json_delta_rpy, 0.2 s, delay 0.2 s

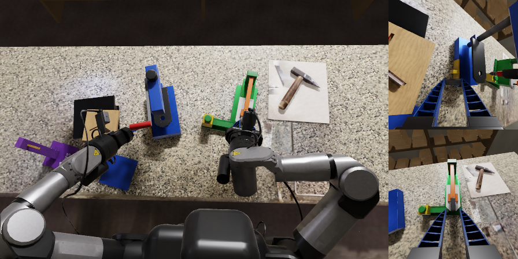R 433 -136 183, 71 -13 -69, -19 -98 -1, 31. L 431 297 115, 61 -30 -74, 21 -83 51, 39. Camera 147 1 1083, 28 5 -96, 2 -100 -4

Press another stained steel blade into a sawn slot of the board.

{"right": {"grip": 0.32}, "left": {"position": {"x": 15.9, "y": 9.1, "z": 10.5}, "rotation": {"roll": 3.0, "pitch": -9.3, "yaw": 1.2}, "grip": 0.34}}
